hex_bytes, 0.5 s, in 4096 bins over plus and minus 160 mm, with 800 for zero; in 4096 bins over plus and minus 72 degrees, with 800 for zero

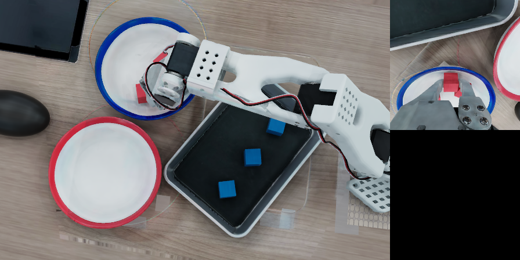R -45 637 172, -15 99 6, -79 -8 -61, 19. Camera 666, 0 98 20, 100 0 0

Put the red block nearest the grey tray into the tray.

8F87FD5FA7F680A769F13
